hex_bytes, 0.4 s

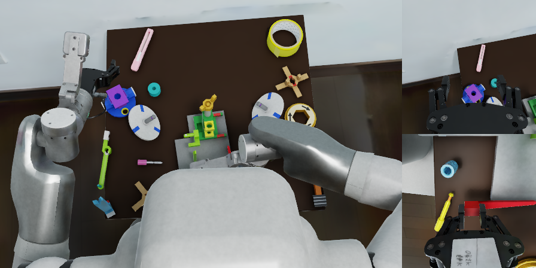R 93 1232 243, -13 99 -8, -17 6 98, 21. L -228 987 447, 6 59 81, 100 2 -9, 70. Camera 1291, 0 96 28, 100 0 0

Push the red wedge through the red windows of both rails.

8AF86C81B8257F981FE4F800800800800800800000
